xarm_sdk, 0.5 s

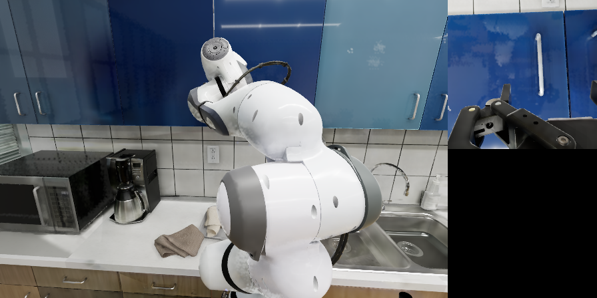R 458 93 714, 91 -2 -41, 2 100 0, 88. Camera -463 37 781, 95 6 -29, 7 -100 0
arm.set_servo_cartesian([458.1, 93.2, 714.5, 180.0, 66.0, 179.0])
arm.set_gripper_position(849)

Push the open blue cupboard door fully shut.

finish()
